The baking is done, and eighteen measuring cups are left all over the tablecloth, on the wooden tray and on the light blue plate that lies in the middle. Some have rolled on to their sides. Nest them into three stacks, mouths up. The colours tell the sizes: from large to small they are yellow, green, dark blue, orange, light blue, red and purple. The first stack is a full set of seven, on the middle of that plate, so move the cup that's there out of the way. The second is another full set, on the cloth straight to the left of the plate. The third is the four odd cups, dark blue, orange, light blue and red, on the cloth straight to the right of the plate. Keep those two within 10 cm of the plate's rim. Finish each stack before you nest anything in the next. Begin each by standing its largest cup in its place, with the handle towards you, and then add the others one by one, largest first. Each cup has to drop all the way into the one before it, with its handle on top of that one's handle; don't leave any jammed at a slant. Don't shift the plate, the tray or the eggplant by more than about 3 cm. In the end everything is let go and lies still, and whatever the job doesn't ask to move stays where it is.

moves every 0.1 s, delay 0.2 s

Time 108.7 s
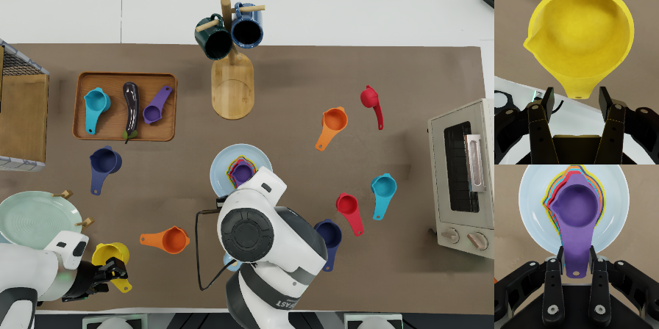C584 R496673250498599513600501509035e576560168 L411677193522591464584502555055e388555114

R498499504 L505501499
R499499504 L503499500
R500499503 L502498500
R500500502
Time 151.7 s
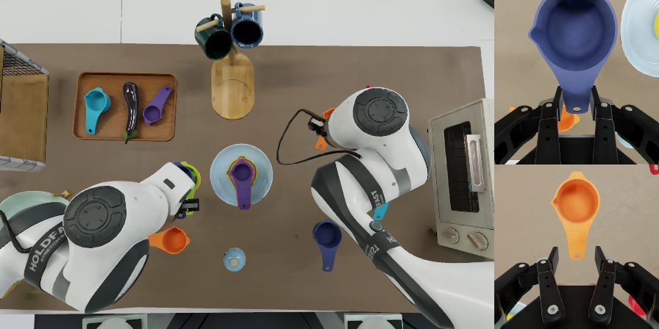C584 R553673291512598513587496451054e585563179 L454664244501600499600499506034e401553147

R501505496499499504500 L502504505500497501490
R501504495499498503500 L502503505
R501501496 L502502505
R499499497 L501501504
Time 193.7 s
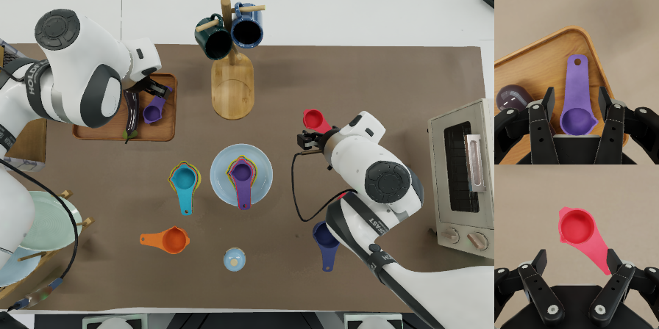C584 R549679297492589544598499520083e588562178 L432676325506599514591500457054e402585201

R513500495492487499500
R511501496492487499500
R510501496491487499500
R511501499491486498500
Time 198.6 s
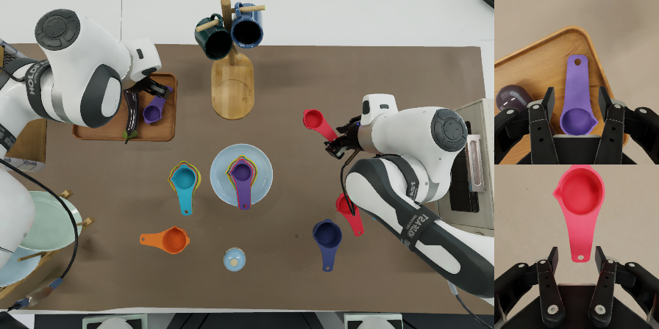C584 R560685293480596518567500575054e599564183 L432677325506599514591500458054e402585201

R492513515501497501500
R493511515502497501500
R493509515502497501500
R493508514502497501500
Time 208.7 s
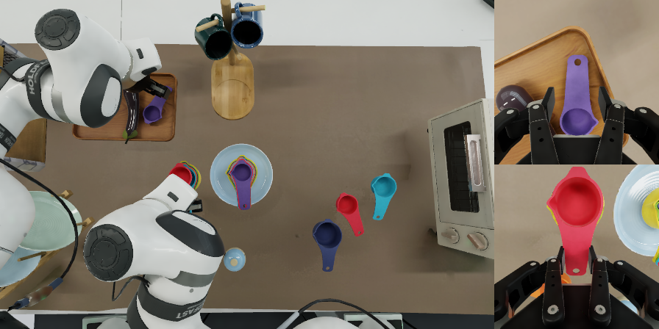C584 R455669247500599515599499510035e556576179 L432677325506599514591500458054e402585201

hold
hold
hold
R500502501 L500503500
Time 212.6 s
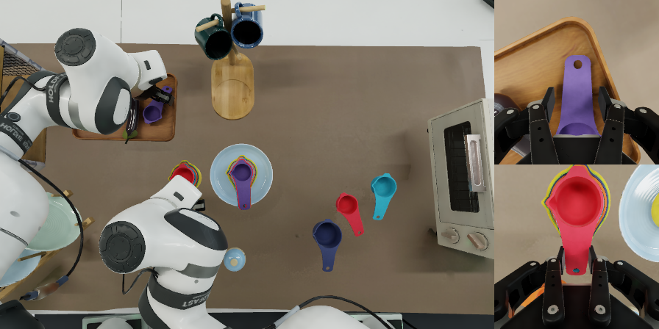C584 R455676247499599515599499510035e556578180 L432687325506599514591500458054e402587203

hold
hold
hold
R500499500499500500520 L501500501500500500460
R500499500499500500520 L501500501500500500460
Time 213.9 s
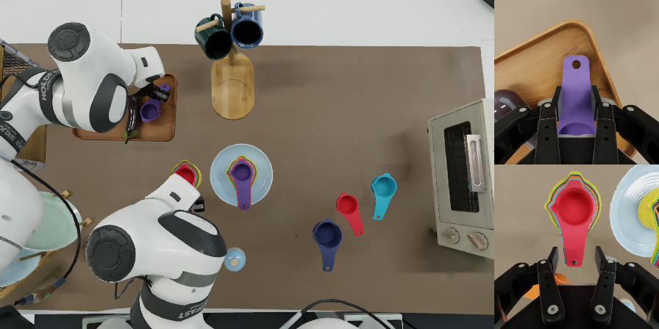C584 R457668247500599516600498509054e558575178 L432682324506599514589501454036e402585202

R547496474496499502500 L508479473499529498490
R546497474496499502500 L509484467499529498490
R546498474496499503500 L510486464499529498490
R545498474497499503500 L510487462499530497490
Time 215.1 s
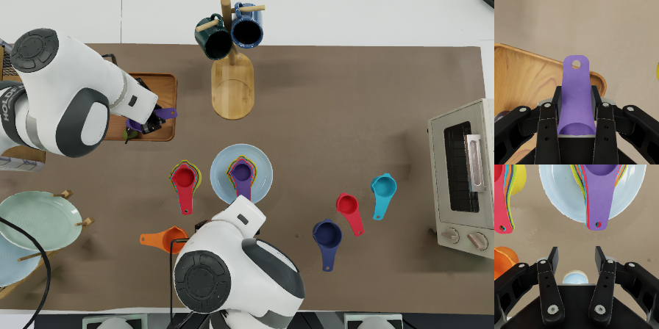C584 R490666233503600509600497505054e577557161 L439668302514599504521501402036e397570188

R546501478499500503500 L513491460499529496490
R546501479499500503500 L513491461499528496490
R546501479499500503500 L513491461499528495490
R546501479499500503500 L513492461499528495490
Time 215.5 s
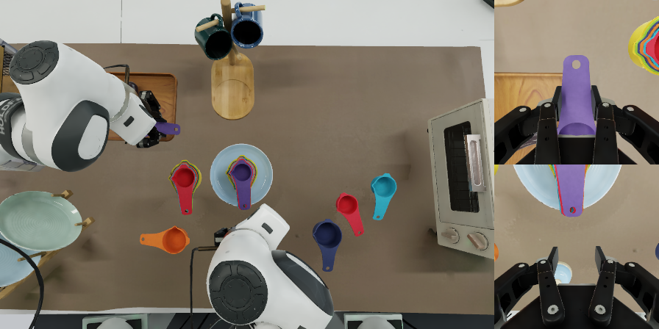C584 R499666229503600507600497504054e582554155 L441667294514599500495500400036e396567184

R546501479499501503500 L513492461499529495490
R546502479499501503500 L513492462499529496490
R545502480499501504500 L513492462499529496490
R545502480500501504500 L514492462499528495490
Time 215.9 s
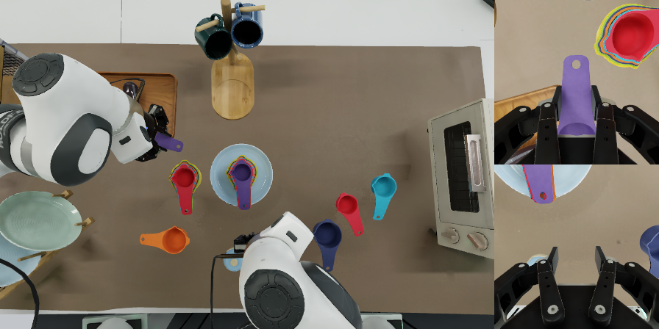C584 R510666225504600505600496503054e587552147 L444666284514599494467499406036e397564179

R545502480500501504500 L514492462499528495490
R546502480500501503500 L513493462499528495490
R545502480500501503500 L513493462499529496490
R545503480500501503500 L513493462498529496490
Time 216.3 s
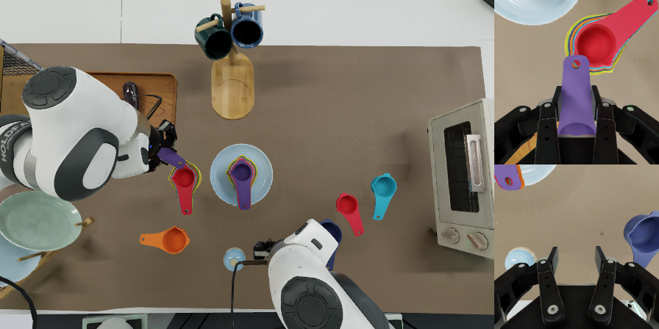C584 R520667221503600503600497502054e592551140 L447665275512599489442498419036e397562175

R545503479500501504500 L513494462498529495490
R545504479500501504500 L513495463498528495490
R546504478500501503500 L513497463499528495490
R545504478500501503500 L513498463499528496490
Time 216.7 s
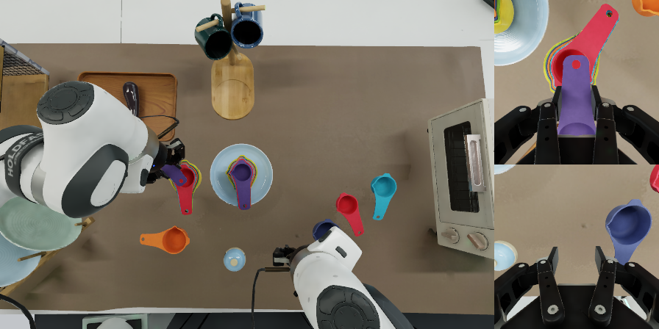C584 R531667217503600501600497501054e597551132 L449664265508598484421497439036e399560171

R534503482500501503500 L510498472499520496490
R532504483500500503500 L510499474499519496490
R530504483499500503500 L509500476499518496490
R530505484499501503500 L509501477499518496490
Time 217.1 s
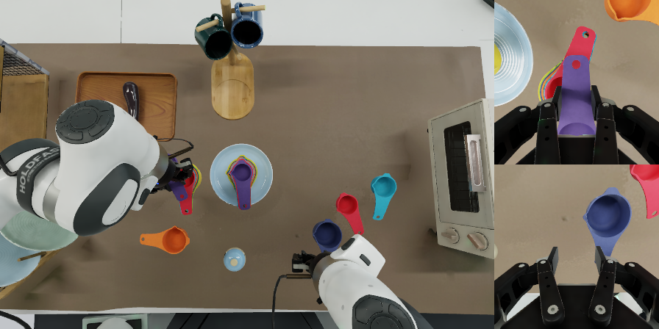C584 R540668213503600501600497500054e601551125 L452665257505598481408497460036e400558167

R525504486499501503500 L508500481499513496490
R522505487500501503500 L507501484499512497490
R519506487 L507502487499511497490
R518507487 L507503489499511497490
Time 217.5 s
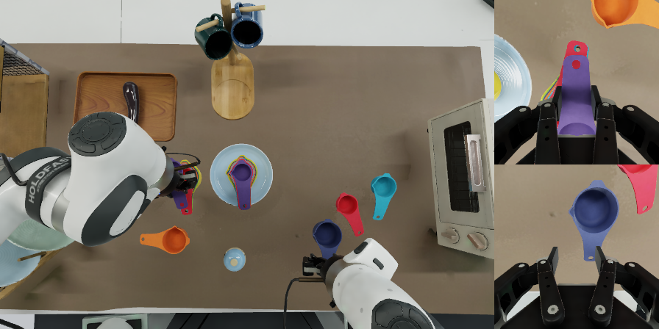C584 R546669211503600500600497499054e604552121 L453666252502598480403497475036e401557165

R518507488499500503500 L506504490500510497490
R518507489500500503500 L506504490500510497490
R517506490500500503500 L506505491500510498490
R516506490500501503500 L507504493501510498490
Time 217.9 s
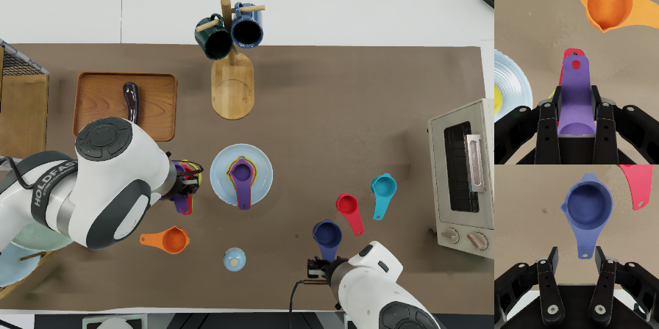C584 R549670209503600499600497499054e605553119 L453668250502598478401498483036e401557165

R513505492500500503500 L507502495501508498490
R511504493501500503500 L506501497501506498490
R510503493501500504500 L505500499502504498490
R509502494501500504500 L504500500502503498490
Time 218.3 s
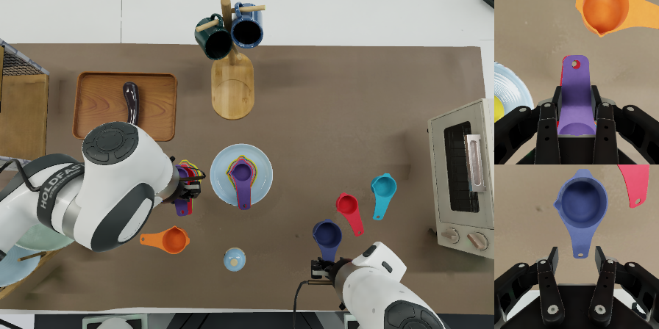C584 R551671208503600499600497499054e606553118 L454669248501597477401498489036e401557165

R509502494501500504500 L504500500502503498490
R508502494501500503500 L504500500502503498490
R507502495501500503500 L504499499501503499490
R505501497 L503499498
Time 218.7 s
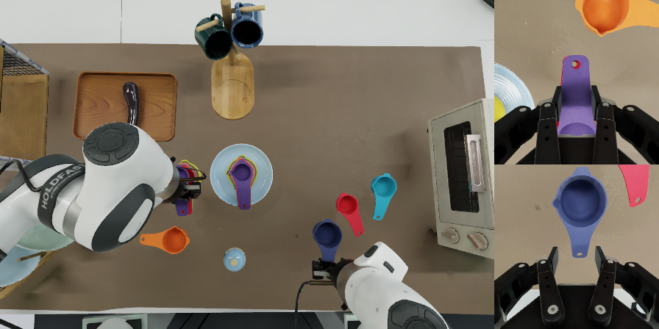C584 R552671208502600498600498499054e606553117 L454669248501597478401499490036e401557165

R502501498 L502498499
hold
R498500501
R498500501
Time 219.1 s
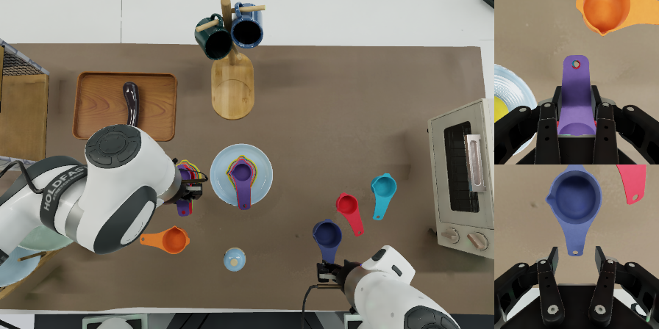C584 R554672206500600499600500499054e607554114 L455669248501598478400499492036e401557165

R498501502
R498501502
R498500502
R498500502
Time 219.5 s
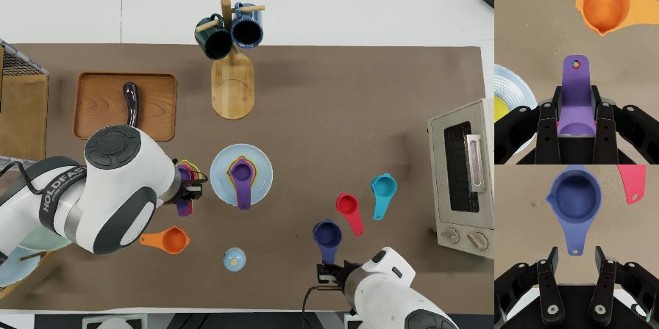C584 R553671206500600500600500499054e607554113 L455669248501598479400499492036e401557164

R498500502
R498500502
R498501502
R498501501
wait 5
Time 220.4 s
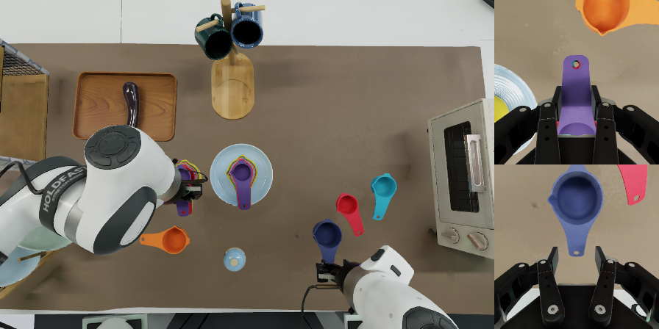C584 R553672207500600499600500499054e607554114 L455669248501598479400499492036e401557164

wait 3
R501502499 L501502499
R501505499 L501503499
R501508499 L501504499
R501511500 L501505499
R501513500 L502506500
R501515500 L502507501
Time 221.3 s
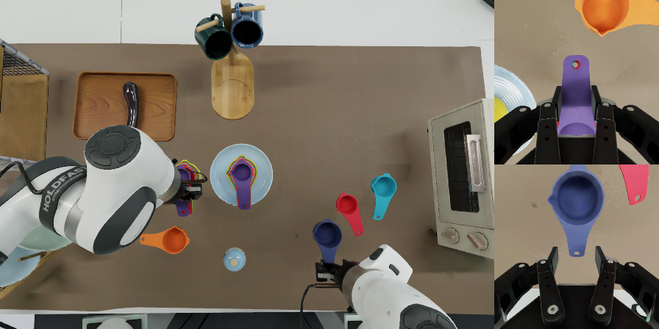C584 R553672207500600499600500499054e606554115 L454669248501598478400499492036e401557164

R501516499 L502508501
R502513499 L503507501
R502512499 L503507502
R502512499 L503508502
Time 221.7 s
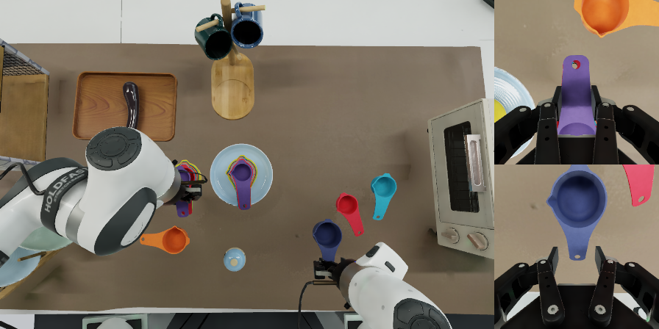C584 R552675207500600498600500500054e605553118 L454670247501598478400499492036e401557164

R502513498 L503509502
R502513498 L503509502
R502513498 L503509502
R502513498 L503509503
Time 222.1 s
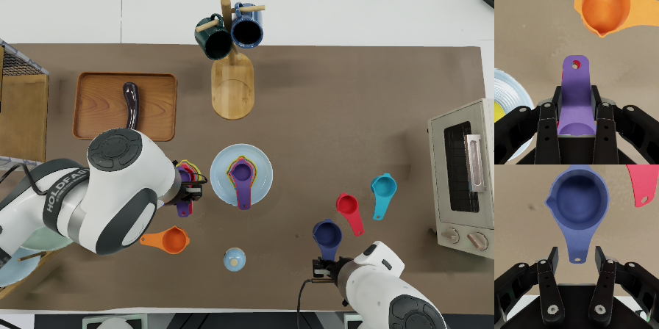C584 R552677207500600498600500500054e604553119 L454671247501598478400499492036e401557165

R502514499 L502509503
R502513499 L502508503
R502510498 L502507503
R502507498 L502506503
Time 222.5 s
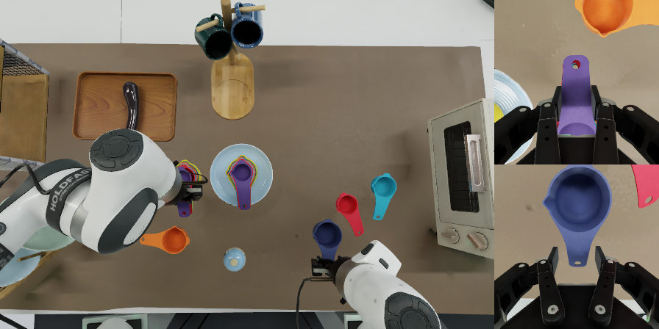C584 R552680207500600498600500500054e603552121 L454672247501598478400500492036e401557165

R502505498 L502505503
R502504498 L502505502
R502504499 L501503502
R502503498 L500501502
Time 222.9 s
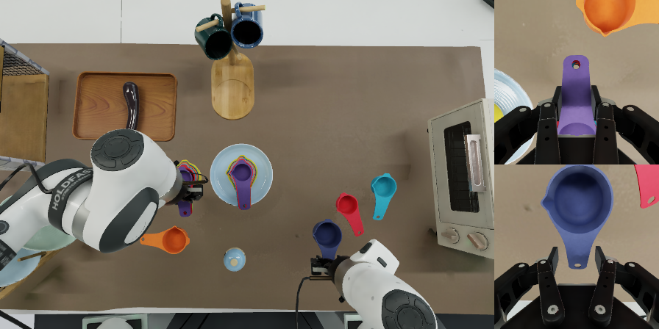C584 R552681207500600498600500500054e603552122 L455674247502598478400500492036e401558166

R502502499 L499500502
L498499502
L499498502
L499498501
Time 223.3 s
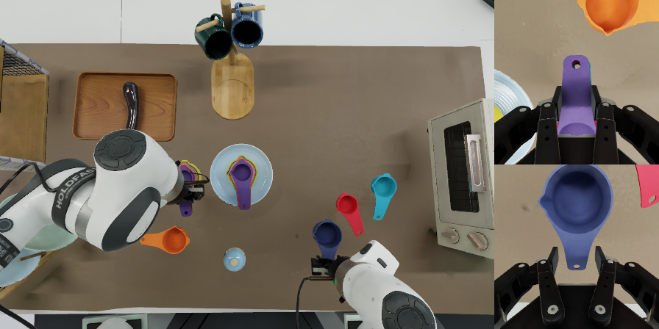C584 R553682207500600499600500500054e603552122 L455674247502598478400500492036e401558167

L499498501
L500498501
L500498501
L500498501
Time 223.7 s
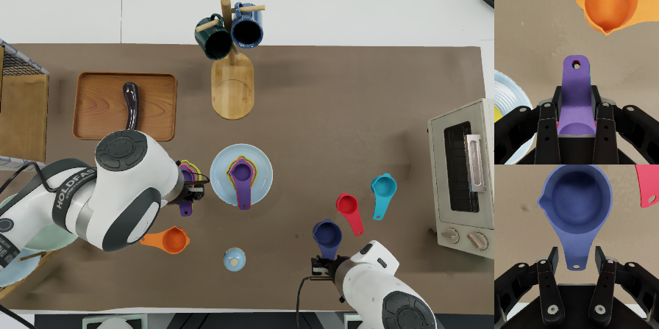C584 R553682207500600499600500499054e603552122 L455674247501598478400500492036e401558167

hold
hold
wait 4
R500499500501500500460 L500499499500499500518
R500498499501500500460 L500499499500499500518
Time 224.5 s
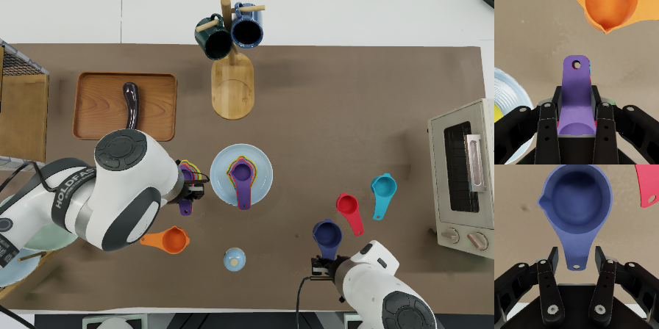C584 R553682207500600499600500499054e603552122 L455674248501598479400500492036e401558167

R500498499500500499460 L500486500500498500518
R501499499500500499464 L500474501500498500511
R502489499500500499466 L496469496500490500500
R502478499500500499466 L492469490501482499500
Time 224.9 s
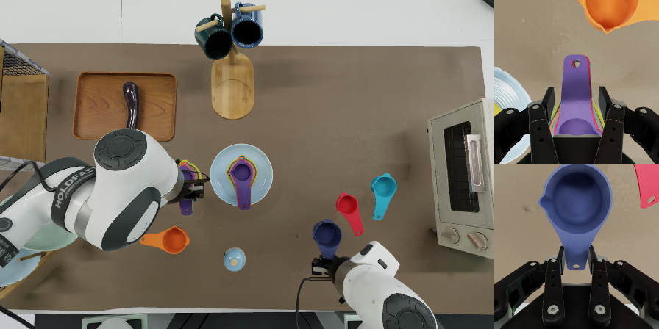C584 R553682207500600500600500499035e603552121 L455673248501598479400499491054e401558166

R499471506499499499466 L487478482501476499500
R495467514 L482486475501473499500
R491474525499498500490 L478496470501471499500
R489484533498497499490 L476501468502471499500
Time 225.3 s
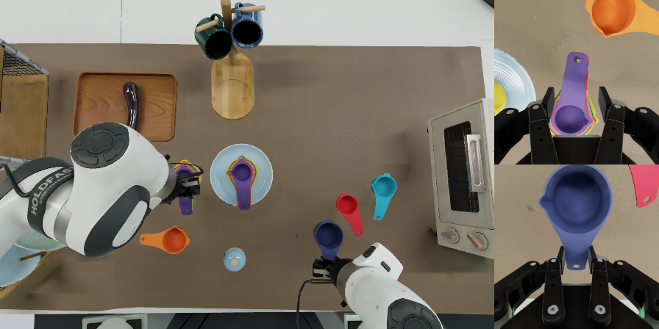C584 R552677207500600500600500499035e604553119 L454665248504598480403499475054e402556161

R488495538497496499490 L475505469503470499500
R487504542496495498490 L475506471504470499500
R486510545495495497490 L475507471504470500500
R485513548495494497490 L475507472504470500500
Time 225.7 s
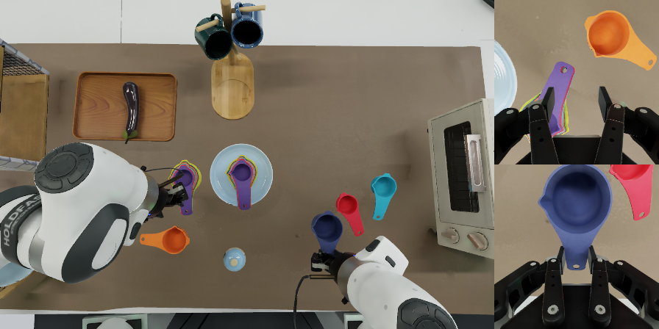C584 R548670215498600503600502499035e603552121 L448664240509598481416498446054e403553149

R484514550496494497490 L476507473504470500500
R484514551496494498490 L476508473504470500500
R485515551497494498490 L475508474504470500500
R485515551497494498490 L474508474504470500500
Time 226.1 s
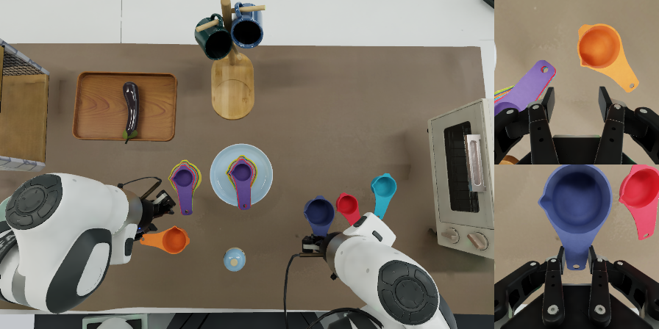C584 R543670226498600501600502501035e597551133 L443666234513598485434497425054e404553137

R486516551498494498490 L474509474504470501500
R486516551498494498490 L474509475504470501500
R491516540498495498490 L480507481504478500500
R492517537498495498490 L481507483504479500500
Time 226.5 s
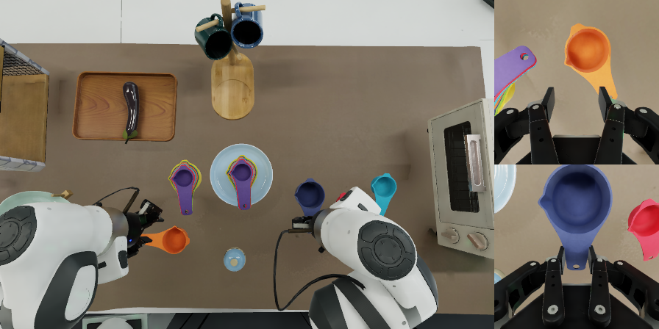C584 R538672237498600501600502503035e592551145 L437668227515598490458497409054e406553127

R494518534498495498490 L482508485504481500500
R495517532498495498490 L483509486504481500500
R497516527498495497490 L485508489504485500500
R500519523498495497490 L487508491504486500500
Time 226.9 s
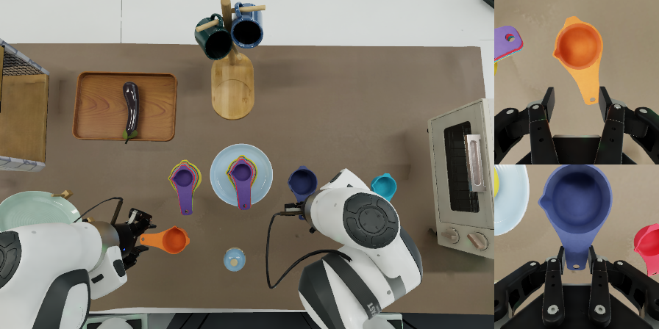C584 R534673245498600500600502504035e589553153 L434669223515599493474497403054e407555120

R501521518498495497490 L489508492503487500500
R503522516498496497490 L490509493503488500500
R503522515499496498490 L490509494503489500500
R503522515499496498490 L491510494504489500500
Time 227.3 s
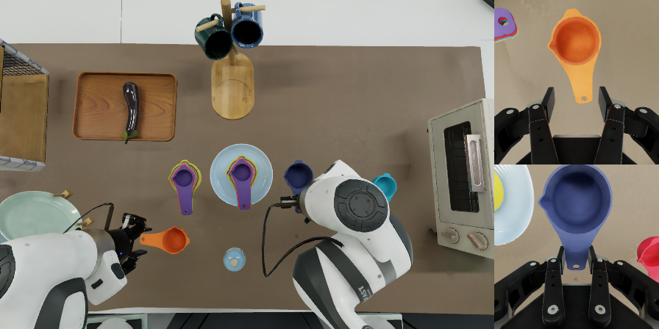C584 R533675247498600499600502505035e588554157 L432670222515599495484497401054e408555117

R503522515499496498490 L491509494504490500500
R503521515499496498490 L491509494504490500500
R504519515499496498490 L492507495503492500500
R504516514500496498490 L492506496503494501500
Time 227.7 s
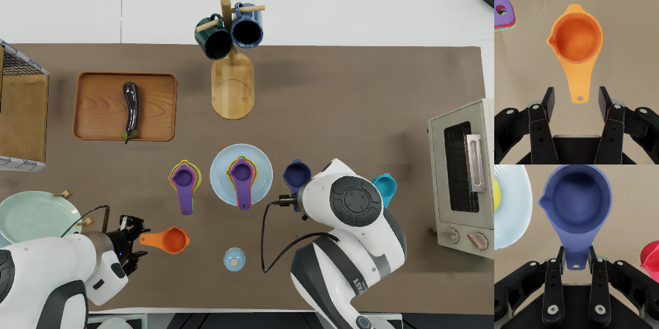C584 R533678248498600499600502505035e587554159 L431672221516599496492497400054e408556116

R505514513500496497490 L493504497503496501500
R505513512499496497490 L494504498504496500500
R504513511499496498490 L493504498504497500500
R504513511499496498490 L493504498504497500500
